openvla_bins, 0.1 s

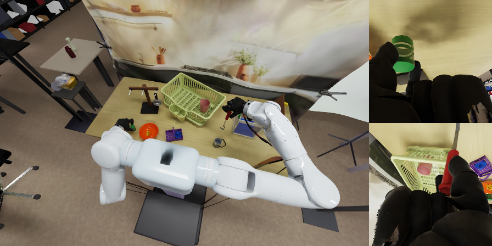R 254 -50 853, -36 57 74, 28 82 -50, 15, tips 19 -127 204, 13 -160 187, -4 -126 111, 10 -126 101, 20 -115 89. L -402 33 1120, 49 33 81, -27 -82 50, 30, tips 9 135 198, 16 171 189, -1 135 104, 16 126 89, 28 121 85. Camera 1042, 0 -52 -86

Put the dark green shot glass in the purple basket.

128 128 128 128 128 128 0 128 128 128 128 128 128 128 128 128 128 128 128 128 128 128 137 127 121 129 129 130 0 128 128 128 128 128 128 128 128 128 128 128 128 128 128 128
